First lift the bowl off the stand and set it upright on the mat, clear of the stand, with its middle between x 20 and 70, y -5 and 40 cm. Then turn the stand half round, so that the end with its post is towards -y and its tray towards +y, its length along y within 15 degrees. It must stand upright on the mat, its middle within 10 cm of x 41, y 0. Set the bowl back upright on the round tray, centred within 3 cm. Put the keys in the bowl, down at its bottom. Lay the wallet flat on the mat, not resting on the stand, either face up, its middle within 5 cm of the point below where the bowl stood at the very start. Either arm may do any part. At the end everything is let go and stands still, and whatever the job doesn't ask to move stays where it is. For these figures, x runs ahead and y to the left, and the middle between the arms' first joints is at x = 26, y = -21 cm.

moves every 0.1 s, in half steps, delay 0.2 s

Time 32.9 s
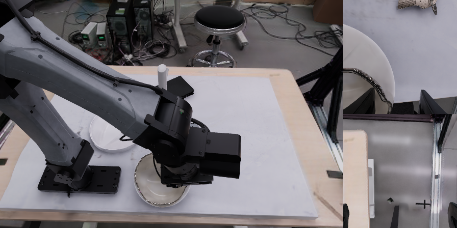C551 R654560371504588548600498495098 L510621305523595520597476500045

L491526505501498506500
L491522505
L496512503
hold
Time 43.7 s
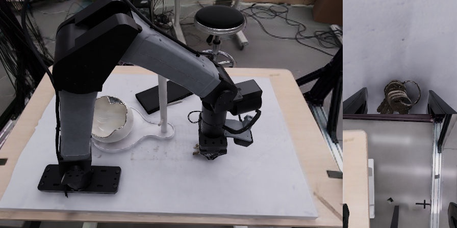C551 R654560371504588548600498495098 L527636330509600500496501400060

L493512497
L493510497
L493510497
L493510497
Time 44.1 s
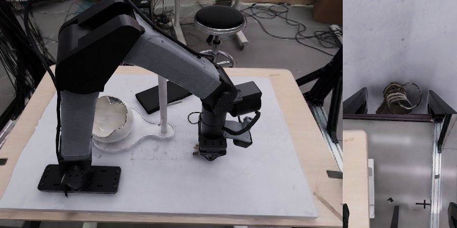C551 R654560371504588548600498495098 L527637330509600500496500400060

L493508497
L498504498
hold
hold
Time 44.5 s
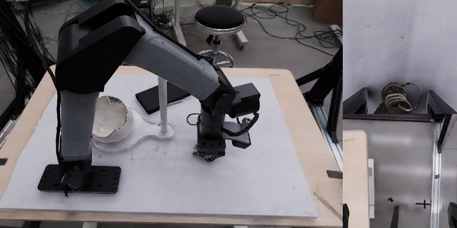C551 R654560371504588548600498495098 L526638330509600500497500400060

hold
hold
hold
L498500498500500500495
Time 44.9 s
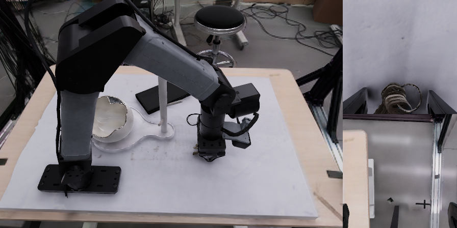C551 R654560371504588548600498495098 L526638330509600500497500400060

L498500498500500500495
L500500498500500500494
L502498500500500500494
L502498502500500500494
L502498502500500500494
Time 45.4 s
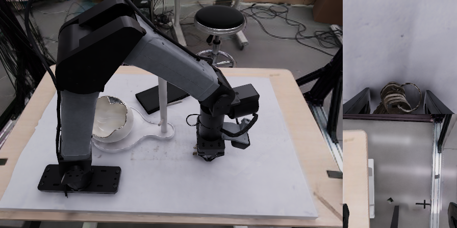C551 R654560371504588548600498495098 L526638330508600500497500400053

L502498500500500500494
L502498500500500500494
L502498500500500500494
L502498502500500500494
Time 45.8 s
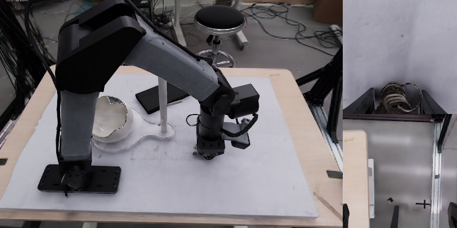C551 R654560371504588548600498495098 L526638330508600500497500400045

L502498502500500500494
L502498502500500500494
L502498500500500500494
L502498500500500498495
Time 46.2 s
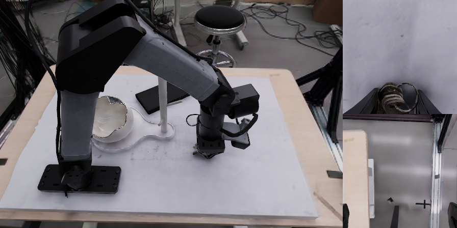C551 R654560371504588548600498495098 L526638330508600500497500400038

L502498500500500498495
L500482500500496500507
L500466498
L482450487499482492500
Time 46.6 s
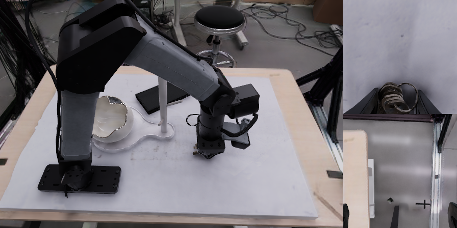C551 R654560371504588548600498495098 L526638330508600500498500400038

L466440475501470484500
L427428459503458479500
L403424446502454475500
L386430447505452477500
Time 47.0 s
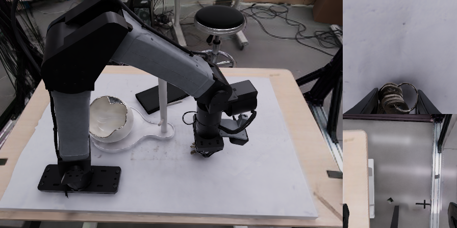C551 R654560371504588548600498495098 L522633329510600500507500400038

L375438453505448479500
L369444464508448485500
L360448473508446489500
L357448492509448491500
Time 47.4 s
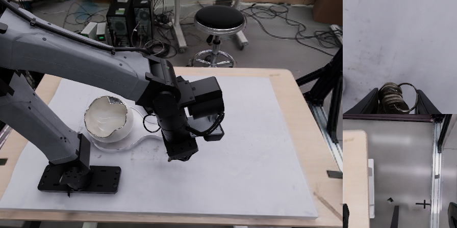C551 R654560371504588548600498495098 L504621320522597506527500404038

L353452507509450493500
L359460532508456497500
L366468547506462499500
L388480560507470503500
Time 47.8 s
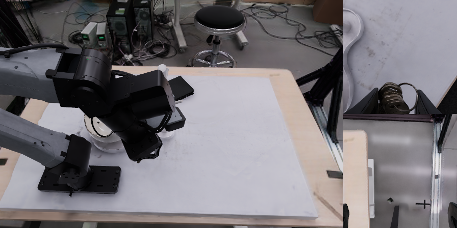C551 R654560371504588548600498495098 L485610317531594514548498412038

L412486558507482503500
L437490552504496499500
L455488550505504493500
L464488556509504491500
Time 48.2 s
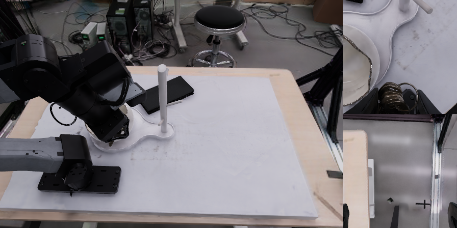C551 R654560371504588548600498495098 L467606328526593525569500428038

L470490565513506490500
L475498573517498489500
L482508580519492491500
L505532572519500491500
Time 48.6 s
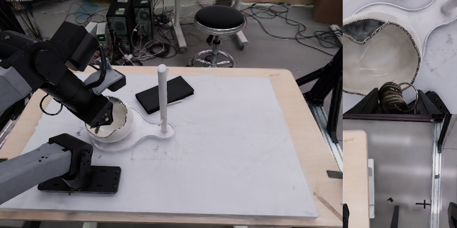C551 R654560371504588548600498495098 L456606338521594528580500441038

L522558561517504491500
L530568550513508492500
L534562547513506492500
L529546544515504492500
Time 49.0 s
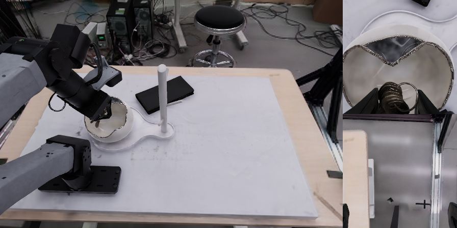C551 R654560371504588548600498495098 L453613346519593530583501444038

L525538541513502492500
L519530533513502494500
L516524528511502494500
L515520520509502495500
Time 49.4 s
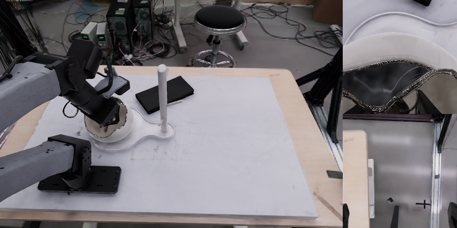C551 R654560371504588548600498495098 L456622349521593529582500443038

L511516517509500495500
L510510515509502495500
L508506511508502497500
L508502511508502497500
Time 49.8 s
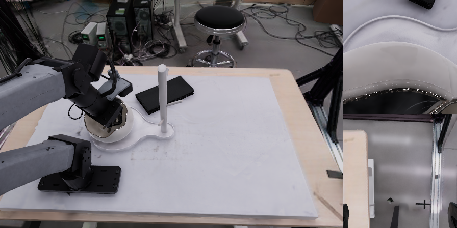C551 R654560371504588548600498495098 L457625351521593530582500442038

L507502509508502497500
L507502509508502497500
L507502509508502497500
L505500505506500497500
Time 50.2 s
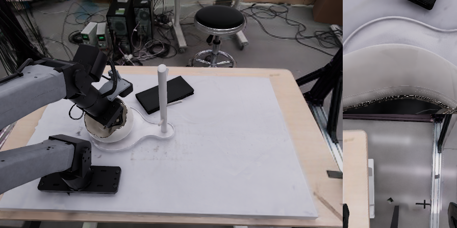C551 R654560371504588548600498495098 L458626351522593530582500442038

L505500503
L504500501
hold
hold
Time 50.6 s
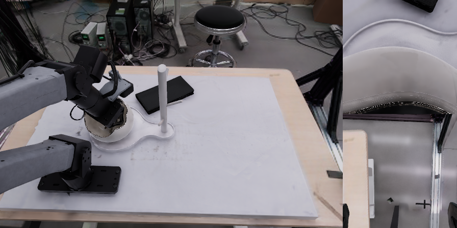C551 R654560371504588548600498495098 L458626352522592531582500442038

hold
hold
L499500496498502498514
L499500492496502501510
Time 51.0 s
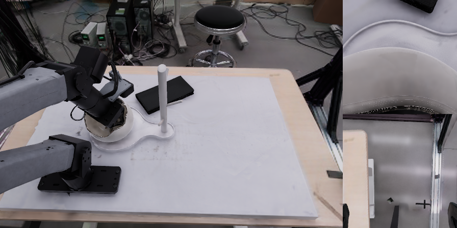C551 R654560371504588548600498495098 L458627352522592532582500442038

L492486477494502501505
L486472464490502502500
L478434451490502502500
L475400445490504502500
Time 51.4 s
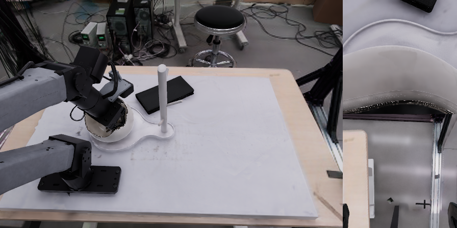C551 R654560371504588548600498495098 L458626351522592531582500442048

L481390458494504501500
L488402463494508501500
L517426493494516501500
L540438524496522499500
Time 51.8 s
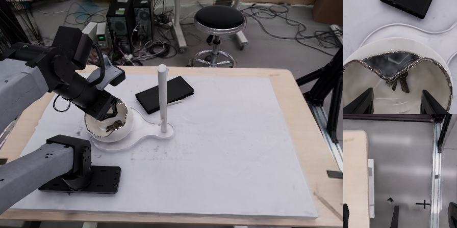C551 R654560371504588548600498495098 L456610348523590536581502442048

L573464564500530498500
L593484591504536497500
L600518612509536495500
L602538624515534492500
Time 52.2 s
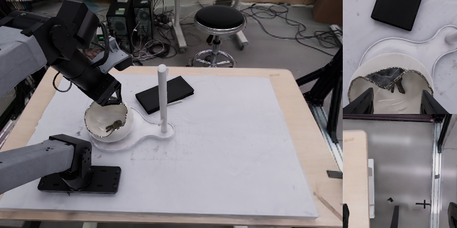C551 R654560371504588548600498495098 L462602352527591531573501432048

L596556625515528492500
L596564621515526492500
L591566613511520492540
L586560610509518495540
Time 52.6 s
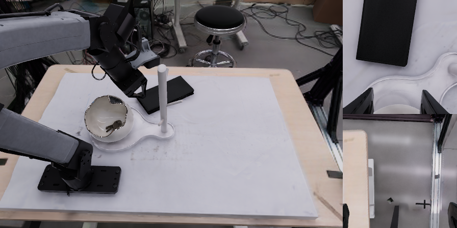C551 R654560371504588548600498495098 L477614367531592523562499421048

L573536594509514495532
L558520574507512495511
L535502545507508495506
L520496525503506495500
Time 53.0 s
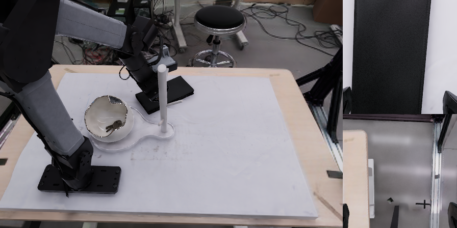C551 R654560371504588548600498495098 L488626380532593520555499417095

L510494513
L509496509
L507496509
L507496509
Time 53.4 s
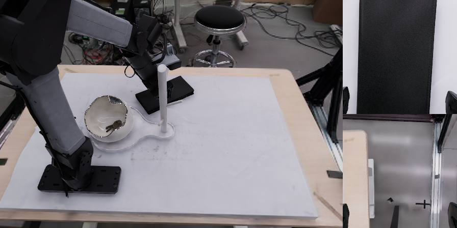C551 R654560371504588548600498495098 L490627384534592521554500416097

L505498507
hold
hold
L497502496
